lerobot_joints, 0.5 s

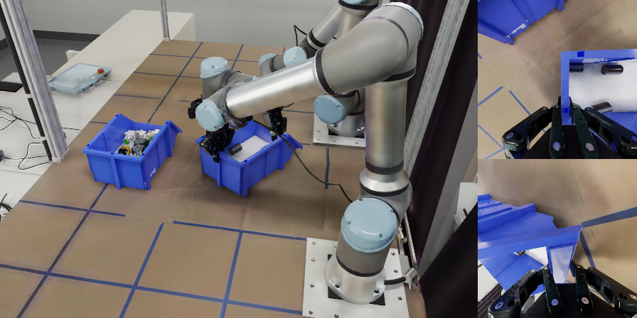R joints 63 -94 148 -108 -59 -14, 254 -198 41, -23 69 -69, -46 -70 -54, 42. L joints -113 -101 -111 -58 90 11, 421 52 120, -1 0 -100, -56 -83 1, 17. Camera 177 1078 901, 14 -79 -60, -98 -17 0
{"right_j1.pos": 62.8, "right_j2.pos": -94.0, "right_j3.pos": 147.8, "right_j4.pos": -108.1, "right_j5.pos": -59.4, "right_j6.pos": -13.9, "right_grip.pos": 48, "left_j1.pos": -112.8, "left_j2.pos": -100.8, "left_j3.pos": -111.3, "left_j4.pos": -58.2, "left_j5.pos": 89.9, "left_j6.pos": 11.0, "left_grip.pos": 19}

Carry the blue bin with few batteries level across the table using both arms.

{"right_j1.pos": 62.9, "right_j2.pos": -100.3, "right_j3.pos": 145.2, "right_j4.pos": -99.2, "right_j5.pos": -59.4, "right_j6.pos": -13.9, "right_grip.pos": 2, "left_j1.pos": -112.9, "left_j2.pos": -98.2, "left_j3.pos": -108.5, "left_j4.pos": -63.3, "left_j5.pos": 89.9, "left_j6.pos": 10.9, "left_grip.pos": 0}
